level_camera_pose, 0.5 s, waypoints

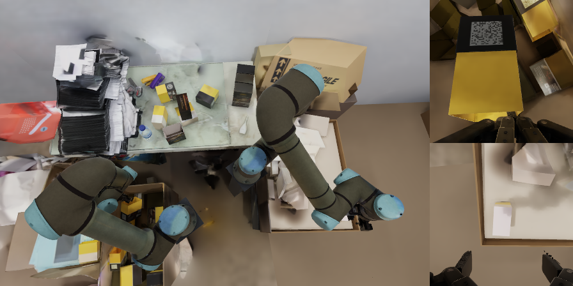R 609 1001 46, 26 97 0, 0 0 100, 88. L -485 1319 132, 33 94 -6, -86 33 40, 1. Camera 1186, 0 94 34, 100 0 0
R652750261526597500500500600088 L379830283533594494414533540001

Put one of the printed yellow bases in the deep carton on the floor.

R652750261526597500500500600087 L378831282534594494415533540042
